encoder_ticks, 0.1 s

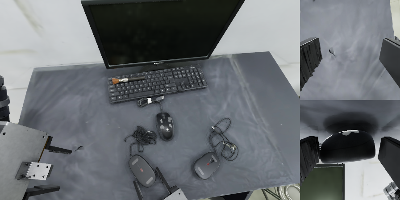R joints 1 41 8 -77 -37 -27 -79, 491 -93 29, 11 86 -50, -99 13 1, 72. L joints -8 90 -45 -102 -52 124 -56, 327 68 159, 18 -17 -97, -68 -74 0, 72. Camera 503 -50 555, 28 32 -91, 81 -59 4
2058,2520,2144,1168,1631,1741,1148,72,1959,3077,1538,882,1456,3463,1408,72

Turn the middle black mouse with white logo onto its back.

2079,2473,2133,1126,1654,1737,1174,72,1957,3074,1537,885,1456,3462,1412,72
